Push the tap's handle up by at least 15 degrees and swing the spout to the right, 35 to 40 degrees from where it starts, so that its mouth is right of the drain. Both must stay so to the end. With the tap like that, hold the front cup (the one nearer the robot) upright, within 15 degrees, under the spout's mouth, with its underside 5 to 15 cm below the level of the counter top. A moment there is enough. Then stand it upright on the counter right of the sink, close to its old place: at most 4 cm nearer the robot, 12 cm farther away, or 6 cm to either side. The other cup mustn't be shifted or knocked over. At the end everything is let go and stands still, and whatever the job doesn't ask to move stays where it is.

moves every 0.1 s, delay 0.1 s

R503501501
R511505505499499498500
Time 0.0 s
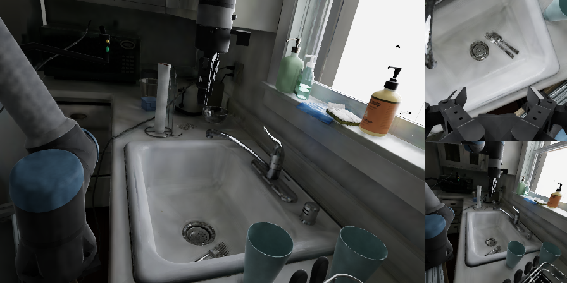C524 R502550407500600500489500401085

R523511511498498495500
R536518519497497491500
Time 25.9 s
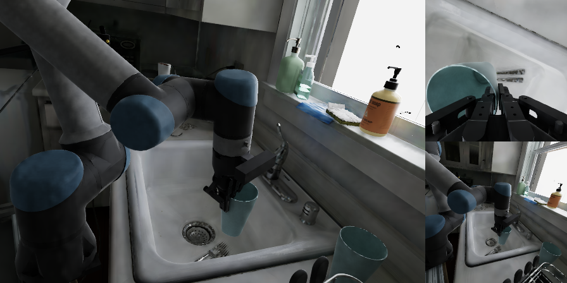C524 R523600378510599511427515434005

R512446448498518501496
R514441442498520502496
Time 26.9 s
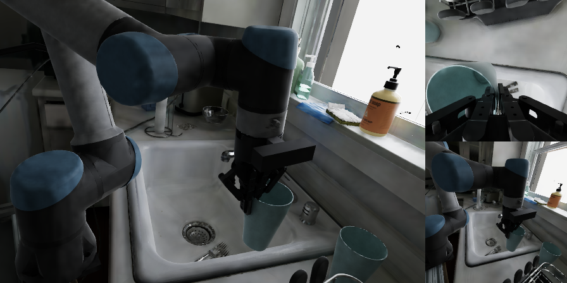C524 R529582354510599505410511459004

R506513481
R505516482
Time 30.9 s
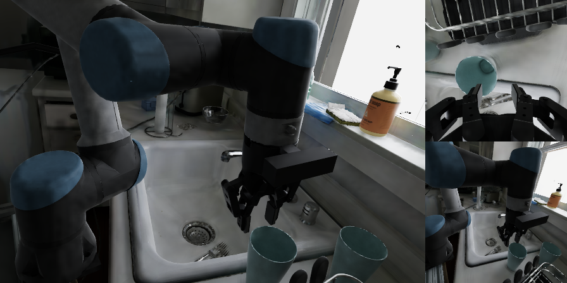C524 R530579342510599505409511460043

hold
hold
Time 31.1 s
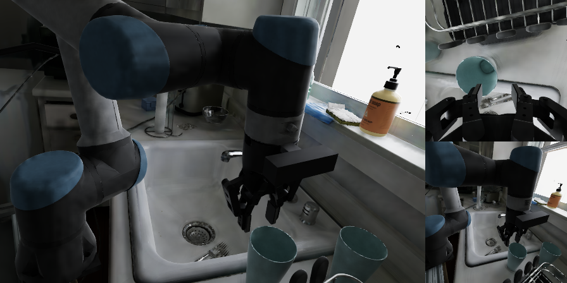C524 R530578342511599505409511460043

hold
hold
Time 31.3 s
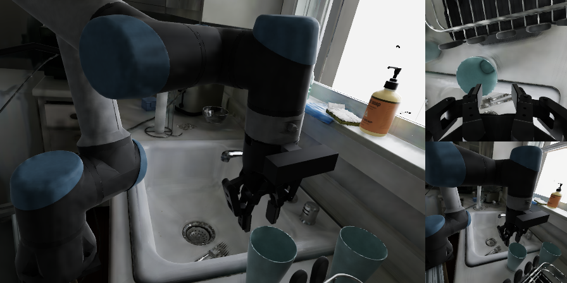C524 R531578342511599504409512460043

hold
hold
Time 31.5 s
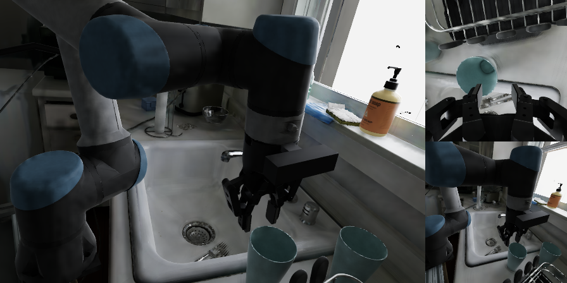C524 R531578342511599504409512460043

hold
hold
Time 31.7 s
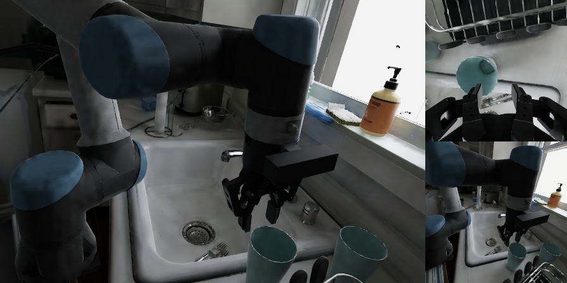C524 R531578342511599504409512460043

hold
hold
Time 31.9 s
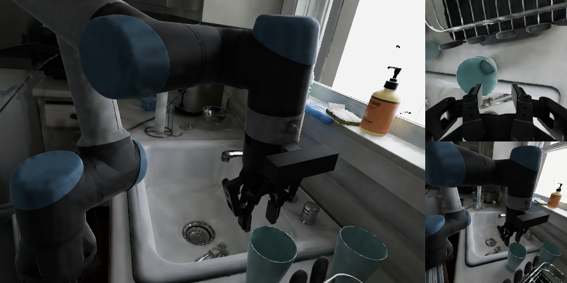C524 R531578342511599504409512460043

hold
hold
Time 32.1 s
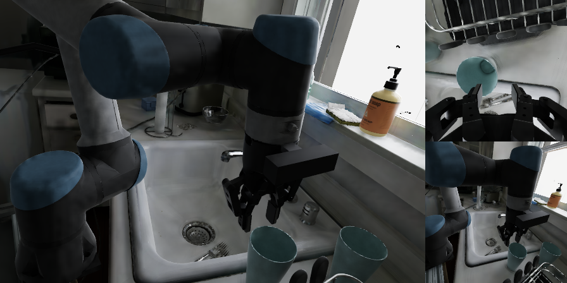C524 R531578342511599504409512460043

hold
hold
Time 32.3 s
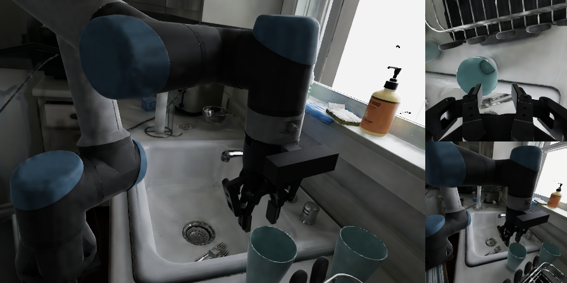C524 R531578342511599504409512460043

done
